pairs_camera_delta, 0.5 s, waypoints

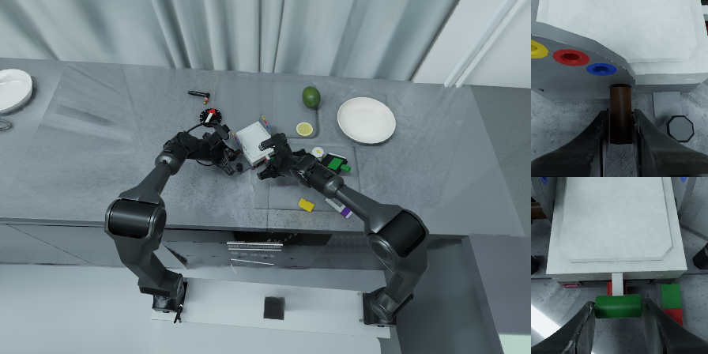R 22 -45 954, -36 -12 92, 83 -49 26, 31. L -105 -69 975, 51 4 86, 56 74 -37, 13. Camera 873, 1 -47 -88

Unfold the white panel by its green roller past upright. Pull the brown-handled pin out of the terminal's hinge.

R: position x=+3 y=+5 z=+6 rotation rx=-0.8 ry=+1.2 rz=+1.6 grip=-31 | L: position x=-17 y=+12 z=-4 rotation rx=-0.5 ry=+0.3 rz=+0.3 grip=-13
